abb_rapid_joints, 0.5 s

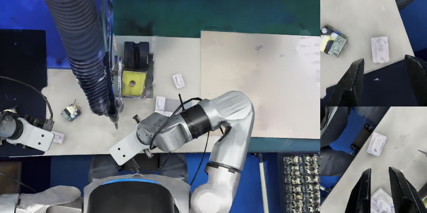R joints -87 -35 78 -44 52 67 29, 127 2 96, -17 24 -96, 81 58 0, 19. L joints -24 103 -55 -2 -17 -32 -58, 144 249 62, -16 -37 -92, -94 35 2, 44. Camera 142 -4 857, 10 -8 -99, -1 -100 8
T_ROB_R: MoveAbsJ [-87.1,-35.0,77.9,-44.3,52.5,66.6,28.8], vmax, fine, tool0;
T_ROB_R: g_MoveTo 19.2;
T_ROB_L: MoveAbsJ [-24.0,103.1,-55.3,-2.3,-17.5,-32.2,-58.1], vmax, fine, tool0;
T_ROB_L: g_MoveTo 43.7;

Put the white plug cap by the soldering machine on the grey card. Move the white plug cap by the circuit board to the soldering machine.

T_ROB_R: MoveAbsJ [-73.4,-25.9,65.6,-41.4,76.2,85.0,-2.0], vmax, fine, tool0;
T_ROB_L: MoveAbsJ [-24.6,99.4,-55.3,7.9,-22.8,-40.8,-63.6], vmax, fine, tool0;
T_ROB_L: g_MoveTo 43.2;
